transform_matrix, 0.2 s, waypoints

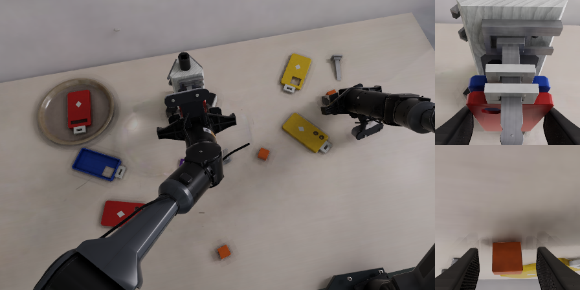R 483 -391 22, 63 13 -76, -18 98 2, 46. L 462 -7 130, 79 -1 -61, -2 -100 0, 59. Camera 116 11 764, 37 -8 -92, -21 -98 0
right matrix: -0.752 -0.182 0.633 0.483 -0.124 0.983 0.135 -0.391 -0.647 0.023 -0.762 0.022; gripper: 0.046
left matrix: 0.608 -0.017 0.794 0.462 -0.014 -1.000 -0.011 -0.007 0.794 -0.004 -0.608 0.130; gripper: 0.059

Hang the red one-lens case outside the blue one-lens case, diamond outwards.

right matrix: -0.747 -0.193 0.636 0.491 -0.148 0.981 0.124 -0.390 -0.648 -0.001 -0.762 0.017
left matrix: 0.607 -0.021 0.794 0.461 -0.009 -1.000 -0.020 -0.007 0.794 0.005 -0.607 0.130; gripper: 0.018
